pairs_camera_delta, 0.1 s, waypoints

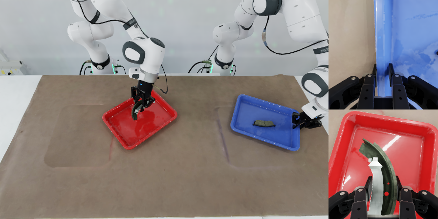R -128 -10 1003, -30 80 52, -78 -52 36, 41. L 691 91 1026, -5 57 82, -91 -36 19, 22. Camera 897, 2 -58 -81

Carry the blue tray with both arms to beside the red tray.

R: position x=+3 y=-5 z=-9 rotation rx=-0.2 ry=-0.4 rz=+0.3 grip=-40 | L: position x=+0 y=-55 z=+27 rotation rx=-0.9 ry=-0.5 rz=-2.4 grip=-22
